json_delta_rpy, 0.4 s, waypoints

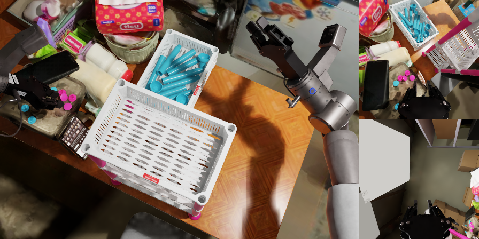R 603 51 442, 19 85 48, 19 45 -87, 29. L 338 426 257, 29 -43 -85, -55 -81 22, 27. Camera 172 17 1018, 30 14 -94, 43 -90 0

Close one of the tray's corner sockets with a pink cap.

{"right": {"position": {"x": 0.1, "y": -0.2, "z": -0.2}, "rotation": {"roll": 0.1, "pitch": -0.1, "yaw": 0.1}, "grip": 0.42}, "left": {"position": {"x": 47.2, "y": 11.3, "z": -64.5}, "rotation": {"roll": 15.6, "pitch": 0.3, "yaw": -2.9}}}
